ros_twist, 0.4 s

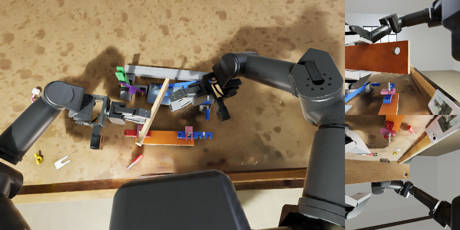R 394 -25 201, -26 96 0, 0 0 100, 79. L 355 56 198, -23 -97 -6, 2 6 -100, 56. Camera 146 -2 848, 30 -4 -95, -11 -99 0

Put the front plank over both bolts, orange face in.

right_twist: {linear: {x: 0.000, y: 0.000, z: 0.000}, angular: {x: 0.00, y: 0.00, z: 0.00}}
right_gripper: {position: 0.080}
left_twist: {linear: {x: -0.006, y: -0.020, z: 0.002}, angular: {x: -0.11, y: 0.04, z: -0.04}}
left_gripper: {position: 0.041}
